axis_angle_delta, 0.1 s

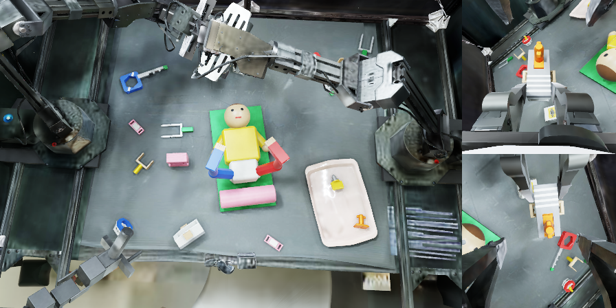R 149 36 231, 49 -11 -87, 75 -45 48, 69. L 208 42 160, -10 -86 -49, -79 37 -50, 31. Camera -292 25 909, 28 0 -96, 5 -100 1

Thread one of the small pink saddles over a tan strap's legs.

right position: -3.6 0.6 0.0; rotation: 0.69 -0.18 -0.70 6.0; gripper: 7.1
left position: 0.6 0.3 0.0; rotation: 0.13 -0.05 0.99 0.7; gripper: 0.0
